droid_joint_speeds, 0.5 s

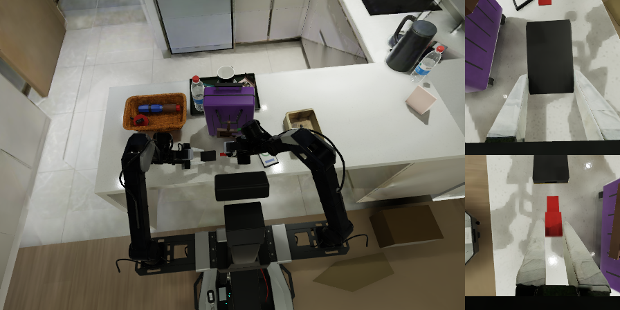R joints 37 125 -67 -9 18 -52, 360 10 105, 29 64 -71, 94 -5 33, 17. L joints -8 135 -57 -18 -60 82, 378 135 66, 11 -90 -42, -94 5 -35, 45. Camera -141 27 1065, 46 -3 -89, -10 -100 -2

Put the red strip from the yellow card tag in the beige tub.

[-0.24, -0.27, 0.69, -0.62, -0.32, 0.76, 1.00, -0.13, -0.08, 0.29, -0.86, -0.07, 0.22, 1.00]
